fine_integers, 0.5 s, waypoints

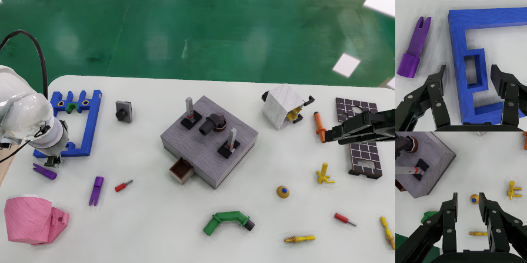R 463 -259 223, 26 36 -90, 0 -93 -37, 29. L 527 417 20, 23 38 -89, 97 -6 23, 60. Camera 238 -3 651, 49 4 -87, 2 -100 -3
46313,-25928,22298,-27368,661,-3646,2907,52695,41711,1979,-21024,-20715,-6805,5958

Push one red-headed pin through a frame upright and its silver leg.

46315,-25947,22292,-27377,655,-3637,3050,52781,41518,1885,-21030,-20693,-6712,2766
